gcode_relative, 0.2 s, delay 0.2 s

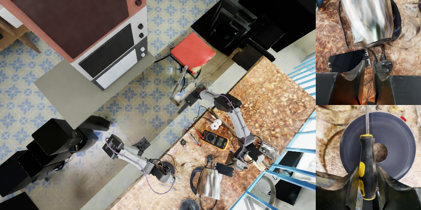R 228 -263 59, 56 17 -81, 29 -96 0, 31. L 473 77 174, 21 -88 -42, -97 -24 2, 13. Camera 22 -125 1271, -13 13 -98, 68 73 0

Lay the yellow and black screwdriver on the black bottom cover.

T1 G91 G1 X-0.5 Y-3.1 Z-3.2 A0.0 B-0.1 C-0.5 S0.0
T2 G91 G1 X0.0 Y0.0 Z0.0 A0.0 B0.0 C0.0 S12.0
